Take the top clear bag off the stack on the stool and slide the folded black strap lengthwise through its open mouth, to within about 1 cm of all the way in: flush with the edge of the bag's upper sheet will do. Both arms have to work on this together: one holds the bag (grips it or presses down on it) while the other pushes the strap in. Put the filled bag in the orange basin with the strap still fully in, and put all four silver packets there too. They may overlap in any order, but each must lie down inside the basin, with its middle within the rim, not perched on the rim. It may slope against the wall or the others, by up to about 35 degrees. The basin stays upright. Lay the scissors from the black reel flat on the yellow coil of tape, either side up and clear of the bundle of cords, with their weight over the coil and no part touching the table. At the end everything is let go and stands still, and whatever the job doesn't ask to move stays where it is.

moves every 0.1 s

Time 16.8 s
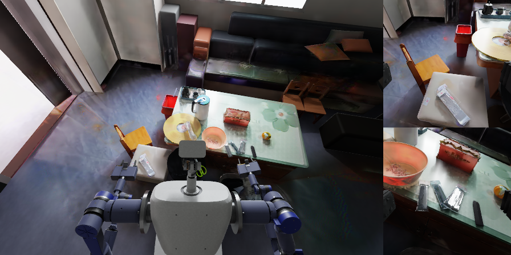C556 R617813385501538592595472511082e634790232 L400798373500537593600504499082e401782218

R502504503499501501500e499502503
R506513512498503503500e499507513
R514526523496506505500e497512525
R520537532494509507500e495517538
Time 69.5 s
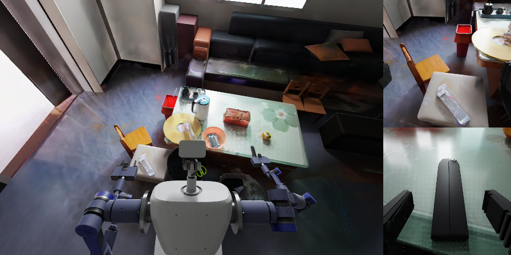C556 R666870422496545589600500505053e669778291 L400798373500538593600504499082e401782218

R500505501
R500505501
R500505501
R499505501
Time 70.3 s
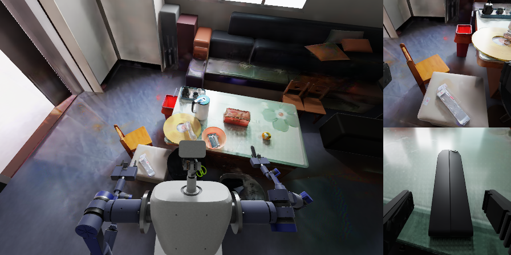C556 R666874422496545589600500505053e666780293 L400798373500538593600504499082e401782218

R500503501
R500504500
R500503501
R500504501
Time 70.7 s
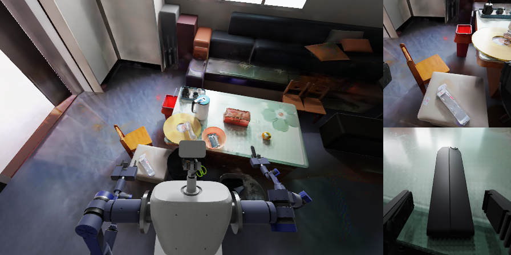C556 R666875422496545589600500505053e665781294 L400798373500538593600504499082e401782218

R499504501
R499503500
R500503500
R500502500
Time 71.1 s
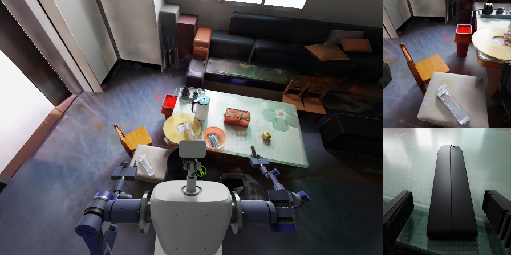C556 R666876423495545589600500505053e664781295 L400798373500538593600504499082e401782218

hold
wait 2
R500500500500500500491
R499501500500500500491
R499501500500500500483
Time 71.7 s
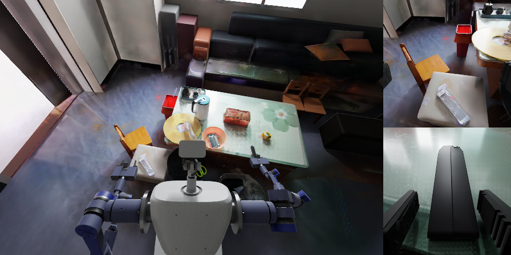C556 R665876423495544589600500505041e663781296 L400798373500538593600504499082e401782218

R500500500500500500483
R500500500500500500483
R500500500500500500483
R500500500500500500483
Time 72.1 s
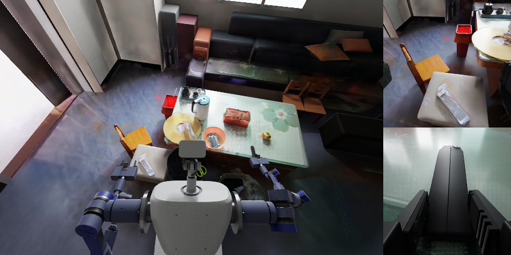C556 R665876423495544589600500505029e663782296 L400798373500538593600504499082e401782218

R500501500500500500491
R500500500500500500491
R501495500500500500491
R502492499
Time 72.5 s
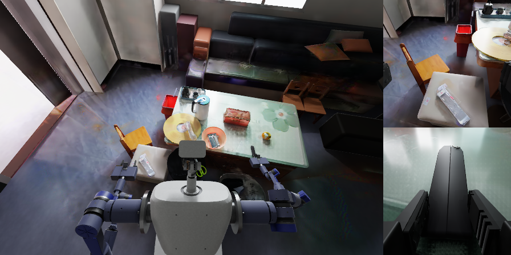C556 R665875423495544589600500505029e664781295 L400798373500538593600504499082e401782218

R502490499
R502489500
R502489500
R502490499
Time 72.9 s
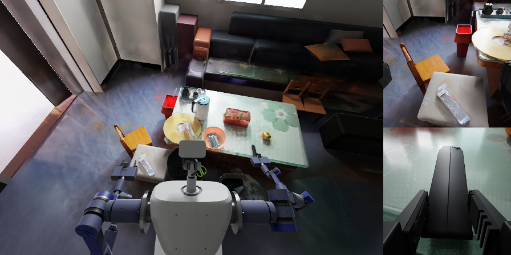C556 R666871423495545589600500505029e668779293 L400798373500538593600504499082e401782218

R502490499
R501489499
R501494500
hold
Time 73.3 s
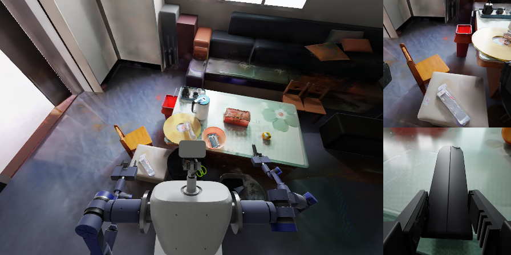C556 R666868422495545589600500505029e670777291 L400798373500538593600504499082e401782219

hold
hold
L502503501e500501501
L506512505498500498500e500504506
L511524509496500495500e499509512
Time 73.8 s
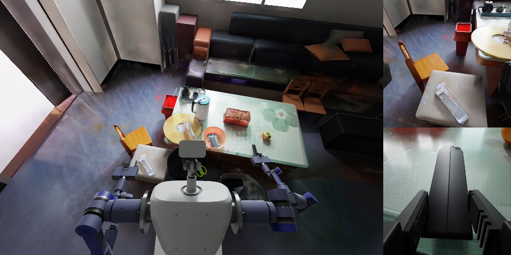C556 R666868422495545589600500505029e670777291 L402802374501539592600502499082e401783220

L516535514495501494500e499512517
L521545518494501493500e499515523
L525553521493500491500e498518528
L527559523491500491500e498519533
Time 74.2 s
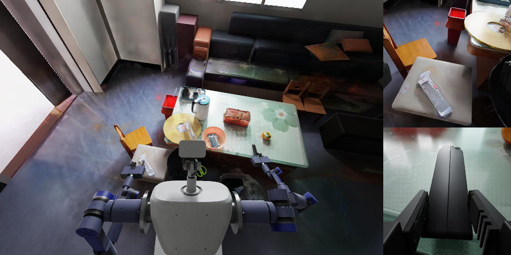C556 R666868422495545589600500505029e670777291 L412823381506549587599489499082e401790231

L528563524490499492500e498520538
L527565525490498492500e498519542
L524567526489498493500e498518546
L520567526488497493500e498516549
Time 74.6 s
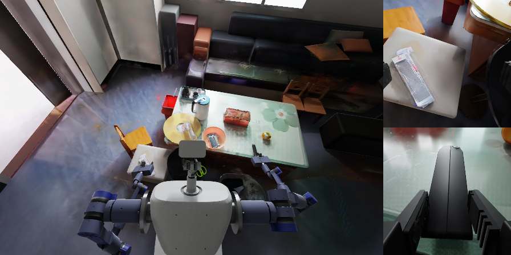C556 R666868422495545589600500505029e670777291 L423852391510562578597478505082e400797248

L514565526488495494500e498514551
L507562525488494496500e498511552
L500557524488493498500e498508553
L492552524489492499500e498505552
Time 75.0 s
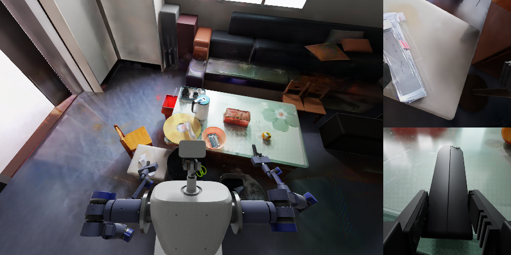C556 R666868422495545589600500505029e670777291 L425879400506575566595474520082e400801269

L485546523490491500500e498502551
L479539522491490501500e498499548
L474532521492490502500e498497545
L471526519493490503500e498495541
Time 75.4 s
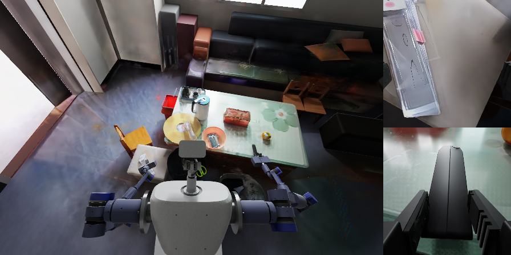C556 R666868422495545589600500505029e670777291 L416896408496583555591480537082e399801288

L470519517495491503500e498494536
L472514514496492503500e499494530
L476510511497493503500e499494524
L482505509498495502500e499495518
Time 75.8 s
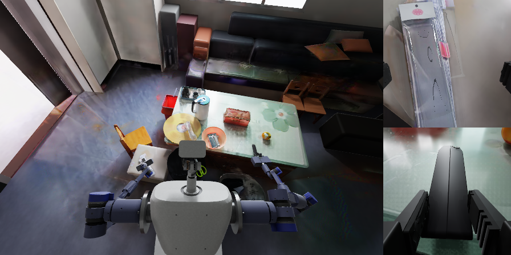C556 R666868422495545589600500505029e670777291 L405901413487586550586486548082e399799300

L489502505499497501500e500497510
L496500502e500499504
hold
hold
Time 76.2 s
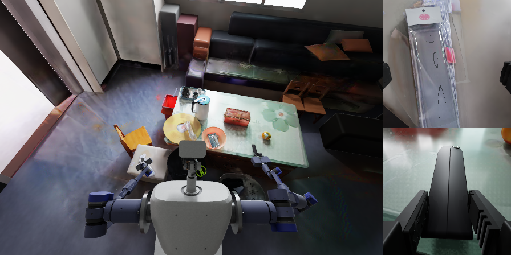C556 R666868422495545589600500505029e670777291 L403902414485586549586487550082e399798302

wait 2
L500506499498500501489
L500512498496500501489
L500512499496501501495
L501511499497501500500
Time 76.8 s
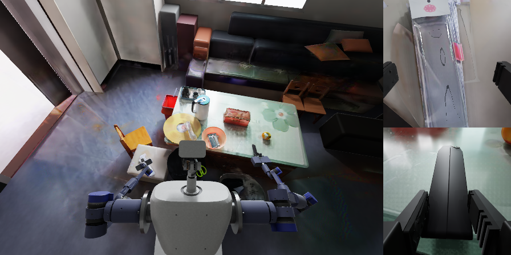C556 R666868422495545589600500505029e670777291 L402906413484588544586491550072e401797306

L501507499
L502506499498500501500
L501508498497500501500
L501508499497501500500
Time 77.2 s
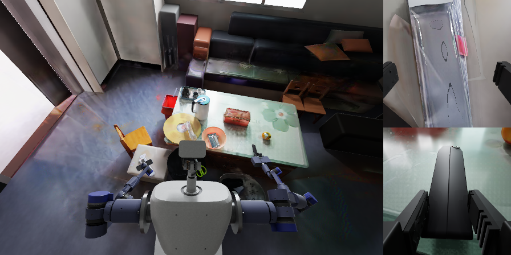C556 R666868422495545589600500505029e670777291 L402910412483590541586493550072e403796309

L501505500
L501504501
L501505501
L501506500
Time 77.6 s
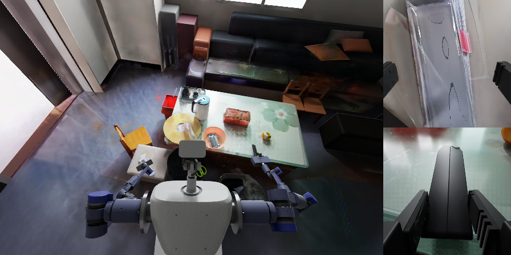C556 R666868422495545589600500505029e670777291 L402912412484590540586493550072e404796311

L501505500
L500504500
L501504501
L501504501
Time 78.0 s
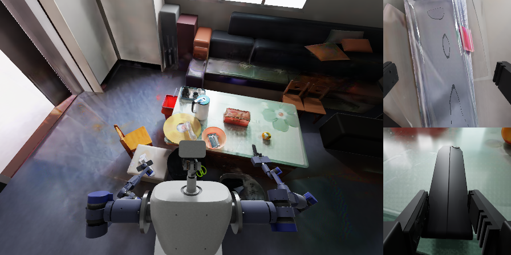C556 R666868422495545589600500505029e670777291 L402914412484590540586493550072e405795313

L501504501
L500504500
L501503500
L501503500
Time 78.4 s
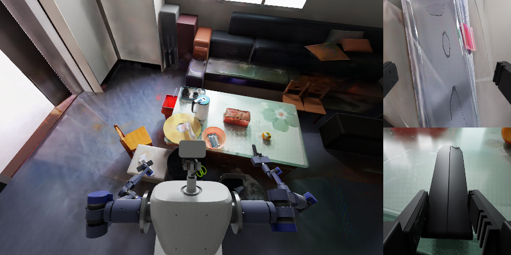C556 R666868422495545589600500505029e670777291 L402916412484590540586493550072e406794315

L500504501
L500504501
L501503501
L501503500
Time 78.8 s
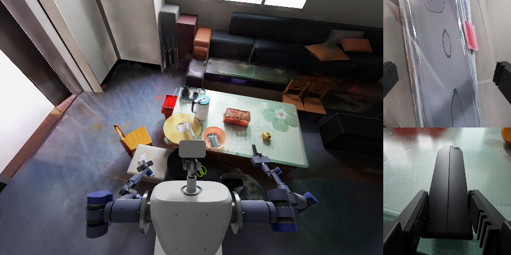C556 R666868422495545589600500505029e670777291 L402917412484590540586493550072e408793317

L501503500
L501502500
hold
hold
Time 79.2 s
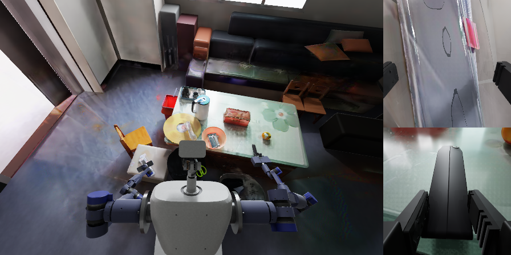C556 R666868422495545589600500505029e670777291 L402918412484590540586493550072e409793318

hold
L500500501500500500495
L500500500500500500495
L500500500501500500491
L500500500500500500491
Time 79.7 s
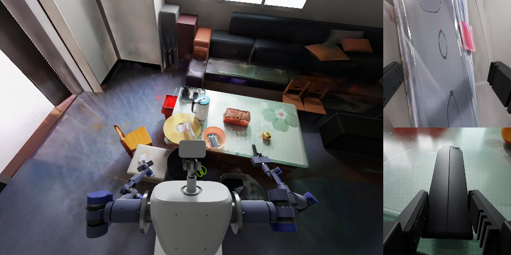C556 R666868422495545589600500505029e670777291 L403918412484590541586493550061e409793318

L500500500500500501491
L501500500500500500491
L500500500500500500491
L500501499500500500491
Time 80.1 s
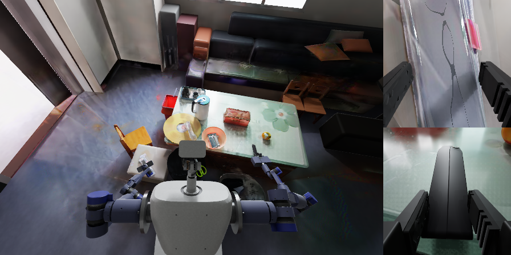C556 R666868422495545589600500505029e670777291 L402918412483590540586494550048e409793318

L500500500500500500491
L501500500500500500491
L500500500500500500491
L500500500500500500495
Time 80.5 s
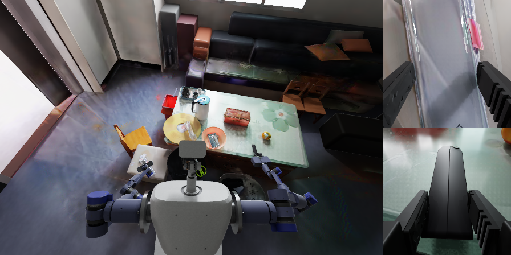C556 R666868422495545589600500505029e670777291 L402918412483590540586494550045e409793318

L501500500500500500495
L501500500500500500495
L500500500500500500506
hold
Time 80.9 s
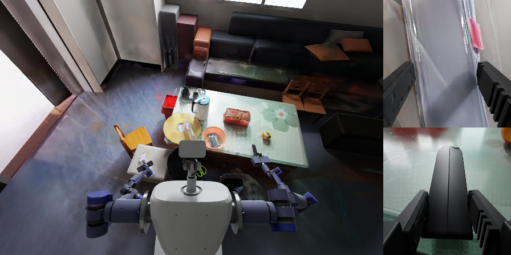C556 R666868422495545589600500505029e670777291 L402918412483590540586494550045e408793317

hold
L500494500
L499489499
L498488498
L496488496
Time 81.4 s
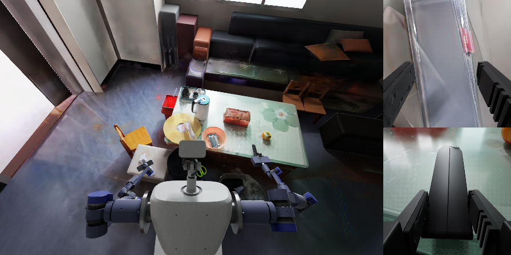C556 R666868422495545589600500505029e670777291 L403913412483590541586493550045e405795313

L497487498
L497488497
L498494498
L499499499
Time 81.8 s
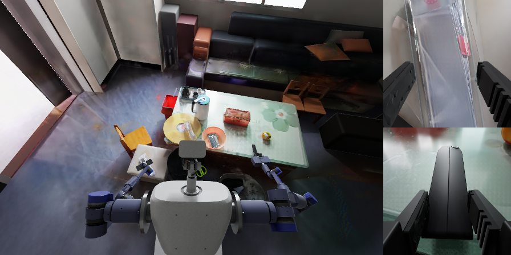C556 R666868422495545589600500505029e670777291 L402909412483590541586493550045e402797309

hold
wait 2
L504495500499499500500e500500500
L516483502499498499500e500501496
L530469502499497498500e499502492
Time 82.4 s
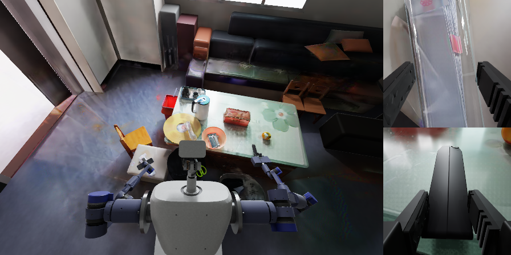C556 R666868422495545589600500505029e670777291 L407904412483590540585493552045e402797308

L538463496498497497500e498503490
L538465491497498496500e497503490
L526478491498499497500e498502494
L510492496e499501497
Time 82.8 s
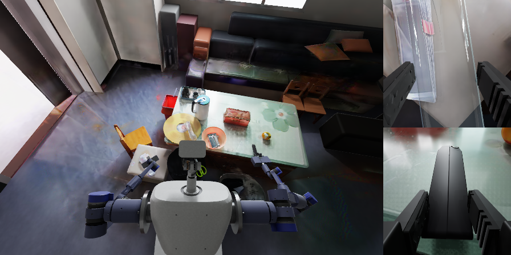C556 R666868422495545589600500505029e670777291 L420892410486592537584491554045e401798305

hold
hold
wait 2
L511496502499498498500e504499505
L540485506498492492500e512496515
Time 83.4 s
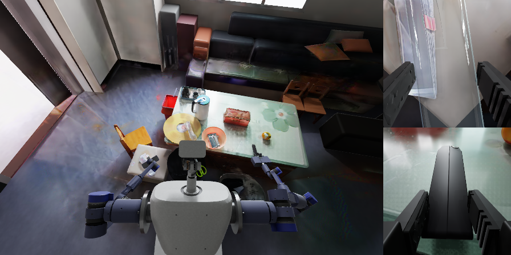C556 R666868422495545589600500505029e670777291 L423891409487593535581490558045e403797307

L575469510495487485500e521491528
L604453508492485481500e529485537
L616442500490485481500e534481541
L613436489488488484500e535477540
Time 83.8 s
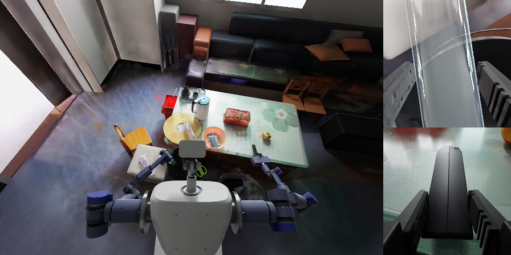C556 R666868422495545589600500505029e670777291 L465872409505598521561480577045e414791320

L599437481487491488500e532476536
L575448479489494492500e526479528
L544467485494498496500e516486516
L516487494e507495506
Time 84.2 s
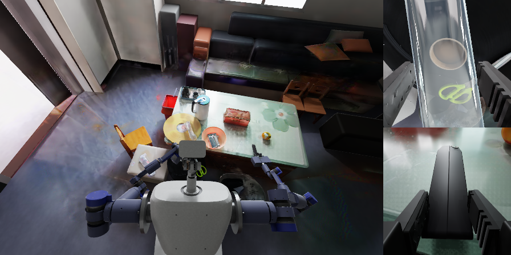C556 R666868422495545589600500505029e670777291 L492853402515599509553485583045e424784330

L503498499
hold
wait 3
R492498504e499500501
R471492515499499502490e497500509
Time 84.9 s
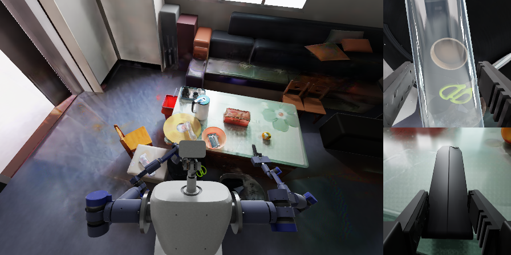C556 R664868424496546589600501505029e669777293 L492854401514599508553485583045e424784330

R441483528499497504490e493499520
R410472537499494504490e489498530
R384463537497491505490e486495539
R364454529494486505490e485489547
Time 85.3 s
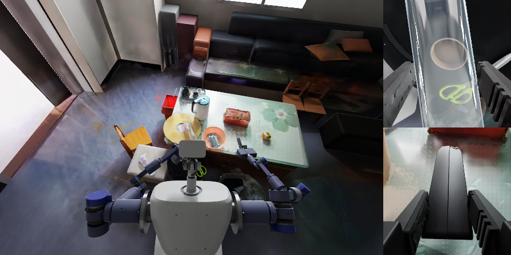C556 R623855438483549586599507516029e665775306 L492854401514599508553485583045e424784330

R351446513493480502490e484483552
R345443489491476502490e482478554
R352444462490471496490e482472554
R369449437489468492490e482466553
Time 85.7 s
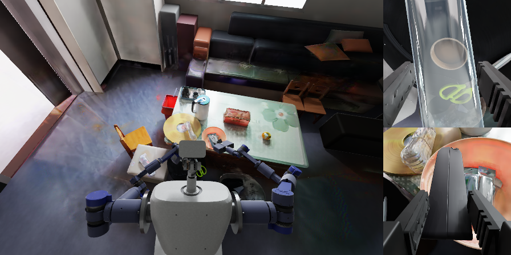C556 R561833429455561565586510550029e658766328 L492854401514599508553485583045e424784330

R395458419490466488490e483462549
R425469411492467485490e484461543
R454480412493470483490e486462536
R477487422494474484490e488465528
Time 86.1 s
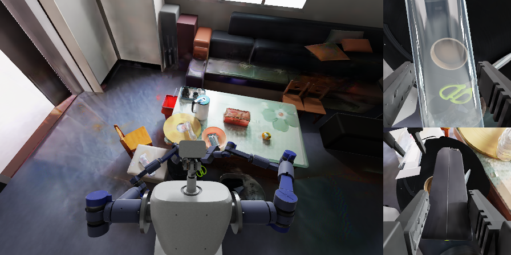C556 R532822393448579533556503583029e652751344 L492854401514599508553485583045e424784330

R493493442496480487490e492472520
R500497467498488492490e495483511
R500498488500496497490e499494504
R500499498
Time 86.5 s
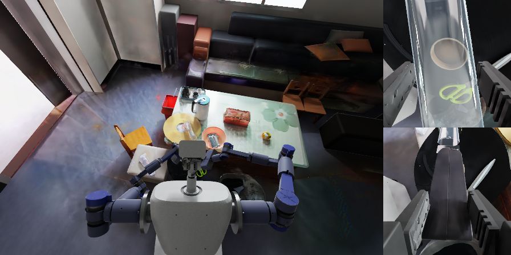C556 R530821381452584523543500590029e650744349 L492854401514599508553485583045e424784330

hold
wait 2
R500503500e500501499
R500508500e499504499
R500508500e499504499
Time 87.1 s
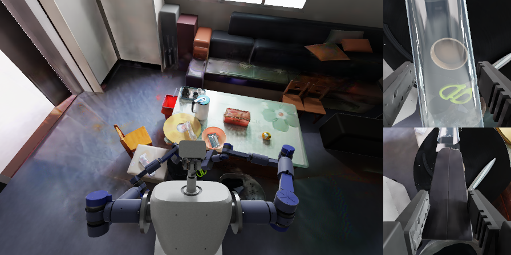C556 R531822381452584523543500590029e650745349 L492854401514599508553485583045e424784330

R500505500e500502499
hold
hold
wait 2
R498502499
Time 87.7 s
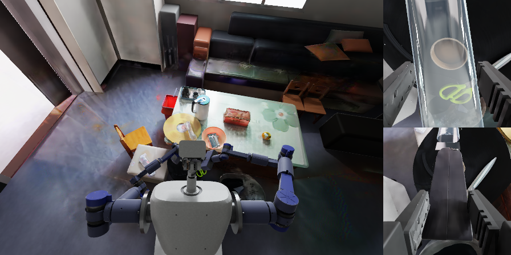C556 R530823381452584523543500590029e650745349 L492854401514599508553485583045e424784330

R497505498501500501490
R497506498502500501490
R497506498
R498504498501501501490
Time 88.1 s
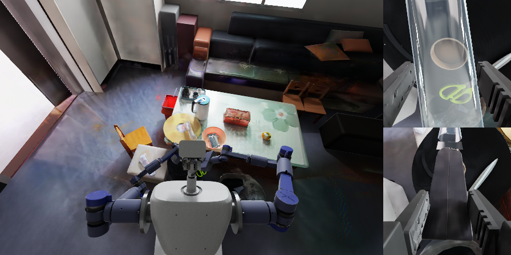C556 R529826381451584525544498590029e649747348 L492854401514599508553485583045e424784330

R498503500
R496502501
R496502502
R497502502
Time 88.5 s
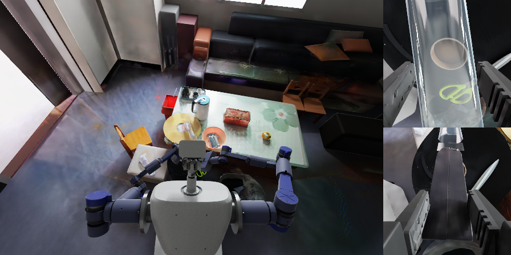C556 R528827381451583526544498590029e648748348 L492854401514599508553485583045e424784330

R498502502
R497502502
R498501501
R498501501
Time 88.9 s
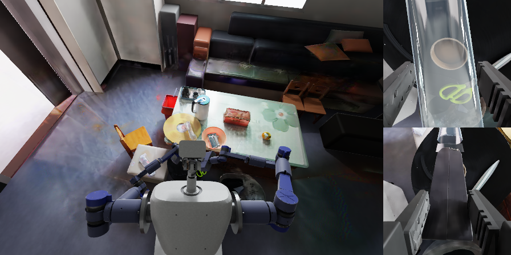C556 R527827382451583526544498590029e647749348 L492854401514599508553485583045e424784330

R498502502
R497502502
R497501501
R497501501
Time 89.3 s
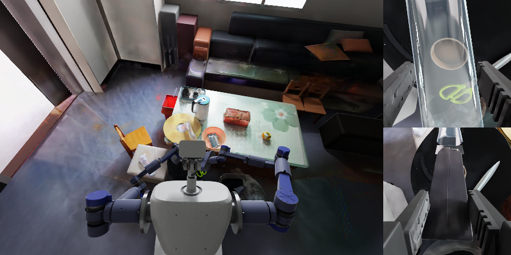C556 R526828382451583526544498590029e646749348 L492854401514599508553485583045e424784330

R497502502
R497502502
hold
hold
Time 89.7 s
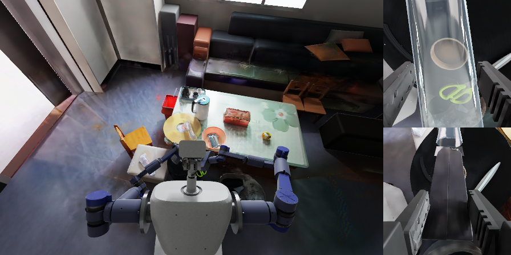C556 R525829383451583526544498590029e645750349 L492854401514599508553485583045e424784330

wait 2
R498501502
R495501503
R496501502
R496501501
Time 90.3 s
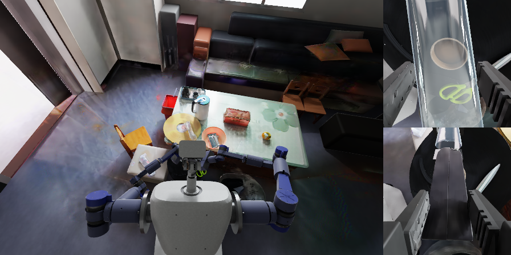C556 R524829384451583526544498590029e644750349 L492854401514599508553485583045e424784330

R496502502
R496502502
R497501501
R498501501
